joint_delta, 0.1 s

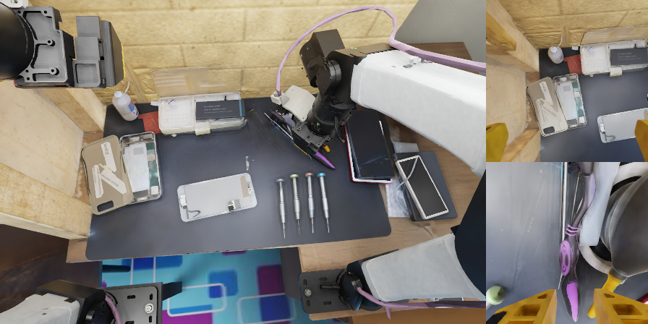R joints 10 96 60 -50 4 -34, 297 -192 54, 9 -5 -99, 68 -73 10, 27. L joints -17 78 98 -82 -8 -13, 279 171 319, 49 0 -87, -2 -100 -1, 94. Camera 52 -4 570, 36 -7 -93, -8 -100 4

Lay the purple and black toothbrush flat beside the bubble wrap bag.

R500502501500483500501 L500500500500500500501
